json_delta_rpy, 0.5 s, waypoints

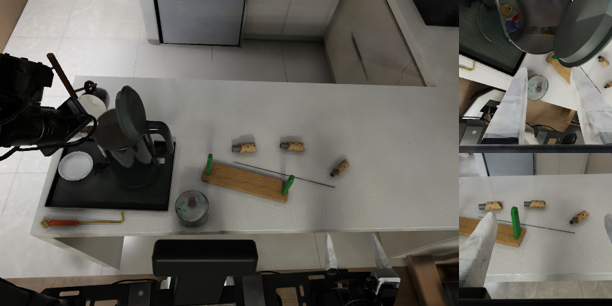R 134 -335 237, 100 1 -5, 1 -100 0, 97. L 325 237 364, 53 -21 -82, 44 -76 48, 37. Camera -5 -3 871, 48 -9 -87, -2 -100 9

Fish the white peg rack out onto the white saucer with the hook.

{"left": {"position": {"x": -38.6, "y": 67.5, "z": -37.6}, "rotation": {"roll": -4.0, "pitch": 10.7, "yaw": 19.6}}}
